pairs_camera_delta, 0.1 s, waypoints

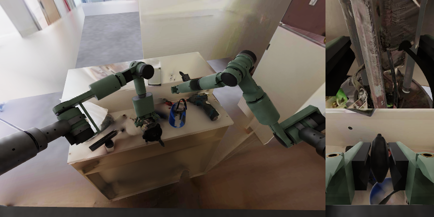R 66 -91 750, -39 -1 92, 90 -20 38, 18. L -74 103 833, 12 83 54, 88 -34 33, 58. Base. Head 0 48. Camera 709, 0 -67 -74

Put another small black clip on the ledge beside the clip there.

R: position x=+33 y=-57 z=+51 rotation rx=+5.5 ry=+0.9 rz=-4.6 grip=-18 | L: position x=+0 y=+0 z=+0 rotation rx=+0.1 ry=+0.1 rz=+0.3 grip=-42 | base forward=+0 left=+0 turn_left=+0.0 | head pan=+0.0 tilt=-0.3
